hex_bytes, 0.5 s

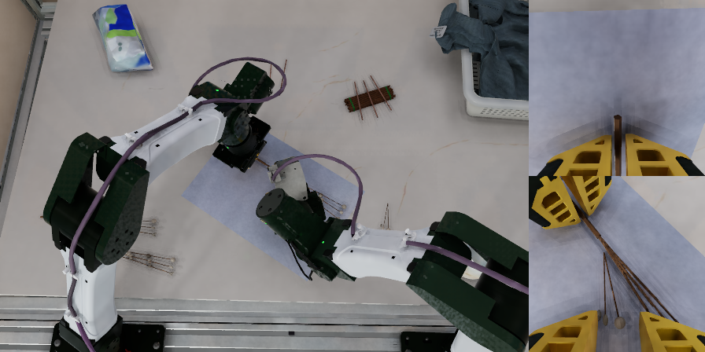R 6 838 285, -22 66 72, 95 -2 32, 24. L -58 838 365, 16 98 10, 57 -17 80, 5. Camera 856, -4 93 35, 100 4 0

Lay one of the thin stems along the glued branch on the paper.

9568A3617877754759BCA7F78297C57BA7F27FCDD3
